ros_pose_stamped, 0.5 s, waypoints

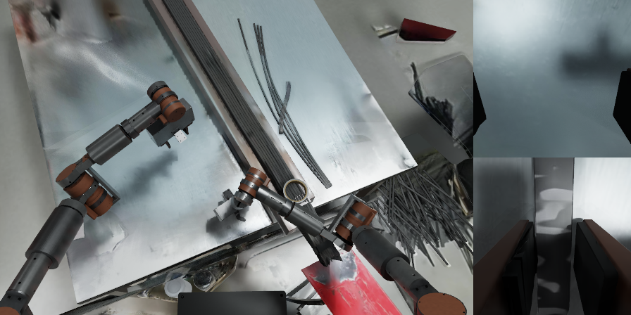R 410 -12 18, 19 12 -98, 55 -84 0, 18. L 597 168 198, 0 -1 -100, -64 77 -1, 66. Camera 72 -30 1315, 37 0 -93, -2 -100 -1
right_pose: {position: {x: 0.4101, y: -0.0117, z: 0.0182}, orientation: {x: -0.953, y: -0.283, z: -0.107, w: 0.031}}
right_gripper: {position: 0.0184}
left_pose: {position: {x: 0.5967, y: 0.1680, z: 0.1982}, orientation: {x: 0.342, y: -0.940, z: 0.004, w: 0.000}}
left_gripper: {position: 0.0662}

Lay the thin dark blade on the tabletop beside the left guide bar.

right_pose: {position: {x: 0.4107, y: -0.0105, z: 0.0164}, orientation: {x: -0.952, y: -0.281, z: -0.112, w: 0.032}}
right_gripper: {position: 0.0136}
left_pose: {position: {x: 0.5969, y: 0.1682, z: 0.1984}, orientation: {x: 0.342, y: -0.940, z: 0.004, w: 0.000}}
left_gripper: {position: 0.0654}
